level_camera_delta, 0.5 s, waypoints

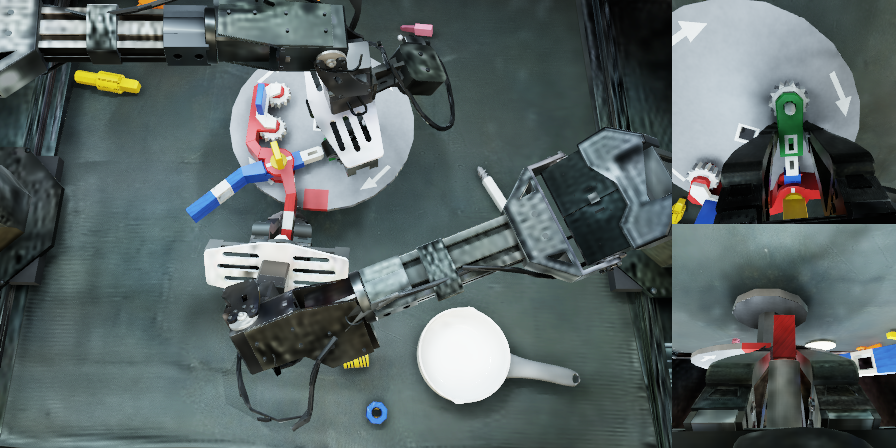R -58 652 231, 6 69 72, -100 1 8, 12. L 3 649 326, 8 100 4, 33 1 -94, 21. Camera 776, 0 95 33, 100 0 0

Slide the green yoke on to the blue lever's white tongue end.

R500500500500500500488 L491500498500500500497
